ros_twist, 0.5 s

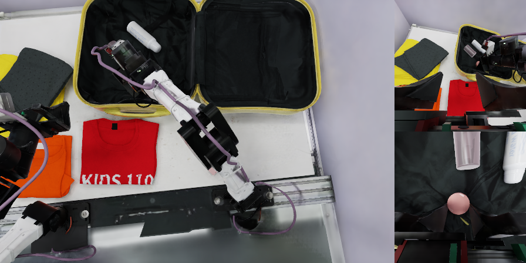R 423 3 54, 43 32 -85, 60 -80 0, 56. L 294 207 254, 96 -7 -28, -1 -97 23, 91. Camera 66 -159 885, 20 -2 -98, -10 -100 0

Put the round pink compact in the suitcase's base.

right_twist: {linear: {x: -0.001, y: 0.005, z: -0.045}, angular: {x: -0.02, y: 0.02, z: 0.00}}
right_gripper: {position: 0.042}
left_twist: {linear: {x: 0.000, y: 0.000, z: 0.000}, angular: {x: 0.00, y: 0.00, z: 0.00}}
left_gripper: {position: 0.091}
